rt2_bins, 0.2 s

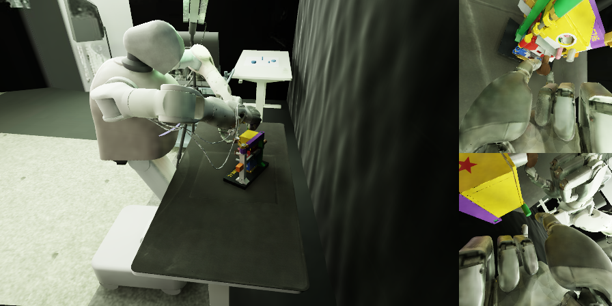R 476 83 249, -2 62 -78, -99 -10 -5, 29, tips -52 -76 196, -49 -112 195, -28 -79 96, -7 -84 89, 10 -90 78. L 412 83 148, 63 -62 -47, -70 -72 1, 23, tips -42 78 193, -41 109 193, -25 77 97, -6 79 93, 13 85 83. Camera 473 -1095 816, -6 84 -53, 100 7 0

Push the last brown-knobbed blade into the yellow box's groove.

0 128 128 128 128 128 128 172 128 128 128 128 128 128 128 128 128 128 128 128 128 128 128 130 127 128 128 128 128 255 128 128 128 128 128 128 128 128 128 128 128 128 128 128 128
